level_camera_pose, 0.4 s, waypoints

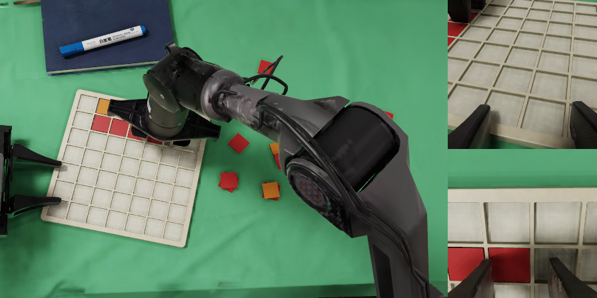R -3 846 299, -8 100 1, 98 8 -18, 35. L -162 849 219, 94 35 7, 8 -1 -100, 50. Camera 865, 11 94 31, 99 -11 0
R499712325492600501598508482035 L460712305594535507508499400050

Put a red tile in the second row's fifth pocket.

R499709325491600501598509482034 L456719305589545507508498400050
